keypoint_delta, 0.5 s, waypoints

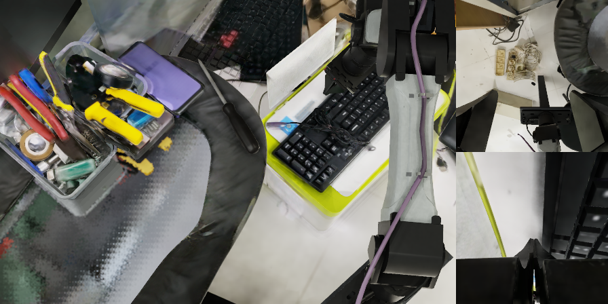R 226 1052 616, -13 97 18, 69 22 -69, 0. L -459 513 -72, -30 89 35, 76 0 65, 87. Camera 1215, 0 92 40, 100 0 0

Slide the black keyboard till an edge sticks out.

R505502496495499505495500505 L500500500
